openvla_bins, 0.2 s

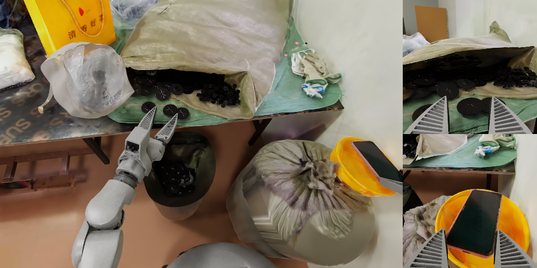R 528 120 557, -36 -20 91, 92 -20 32, 76. L -119 -63 669, 27 -72 64, 95 31 -6, 63. Camera 601, 10 -48 -87

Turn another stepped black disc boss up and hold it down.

130 131 126 127 126 127 127 128 128 128 128 128 128 135
